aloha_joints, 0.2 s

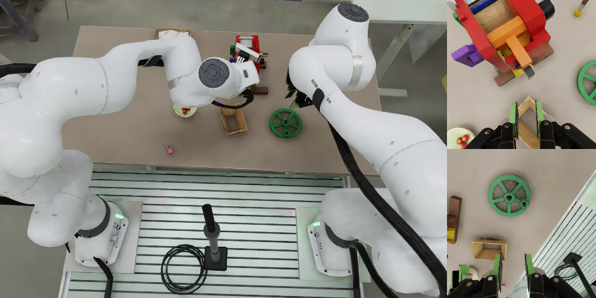R joints 2 -38 18 -143 23 106 79, 321 -212 219, -4 17 -98, -92 -40 -3, 33. L joints -96 -4 44 -132 35 151 -52, 396 -52 142, 43 -20 -88, -41 -91 0, 28. Camera -204 -17 1076, 38 0 -92, 4 -100 1
[-1.675, -0.073, 0.773, -2.296, 0.605, 2.635, -0.916, 0.32, 0.038, -0.666, 0.320, -2.490, 0.400, 1.854, 1.380, 0.38]

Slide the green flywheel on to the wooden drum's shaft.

[-1.675, -0.073, 0.773, -2.296, 0.605, 2.635, -0.916, 0.31, 0.037, -0.667, 0.352, -2.558, 0.393, 1.926, 1.381, 0.38]
